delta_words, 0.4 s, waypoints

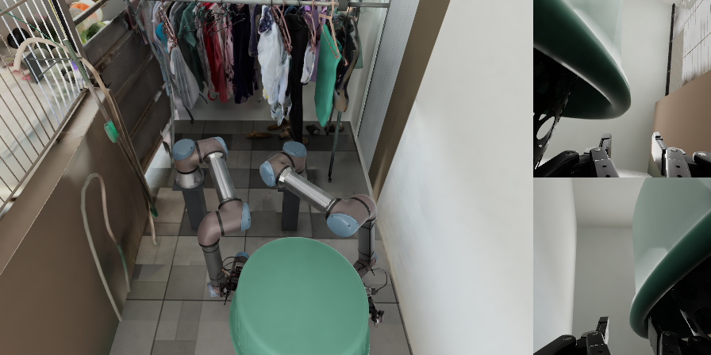R 417 1396 561, -20 -62 -76, -98 16 13, 44. L -151 1402 648, -9 -35 -93, -98 -16 15, 44. Camera 1696, 0 71 71, 100 0 0

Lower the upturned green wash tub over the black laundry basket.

R right 2 down 5 away 5 tipaway 0 close 1 L left 1 away 3 tipaway 0 close 1
